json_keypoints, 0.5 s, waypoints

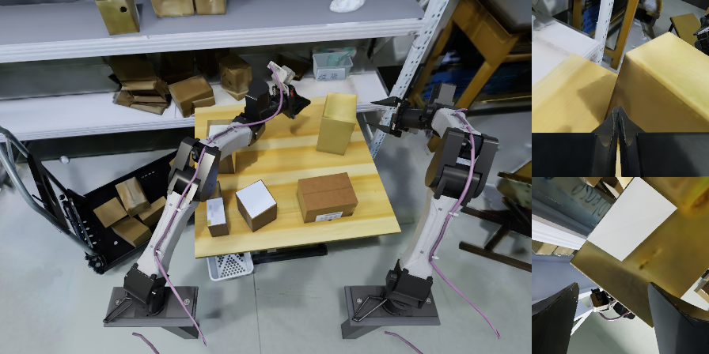R 534 -324 143, 57 68 -46, -74 20 -64, 61. L 580 -116 154, 52 -85 2, -83 -50 24, 0. Camera -169 15 849, 55 0 -84, 0 -100 0
{"right": {"points": [464.9, -405.1, 197.6, 563.9, -331.6, 168.6, 503.8, -315.7, 116.7]}, "left": {"points": [517.2, -13.6, 151.2, 571.6, -121.0, 156.2, 588.2, -110.9, 151.5]}}

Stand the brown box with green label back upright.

{"right": {"points": [464.7, -405.1, 197.3, 563.5, -331.5, 168.1, 503.6, -315.7, 116.6]}, "left": {"points": [515.4, -20.6, 146.9, 570.6, -127.5, 151.9, 587.1, -117.3, 147.0]}}
